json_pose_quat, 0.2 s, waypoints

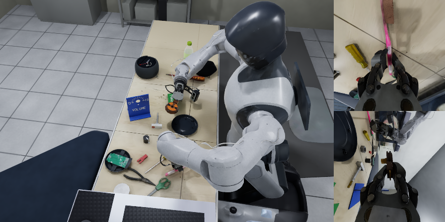R 364 -78 143, -1 100 7, -18 -7 98, 15. L 305 262 28, -21 -12 -97, -52 85 1, 10. Camera 291 835 1122, 9 -64 -76, -99 -15 1
{"right": {"position": [0.364, -0.078, 0.143], "rotation": [0.065, -0.065, 0.680, 0.727], "gripper": 0.015}, "left": {"position": [0.305, 0.262, 0.028], "rotation": [0.116, 0.271, -0.955, 0.030], "gripper": 0.010}}

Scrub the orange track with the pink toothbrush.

{"right": {"gripper": 0.000}, "left": {"position": [0.304, 0.258, 0.025], "rotation": [0.118, 0.270, -0.955, 0.033], "gripper": 0.000}}
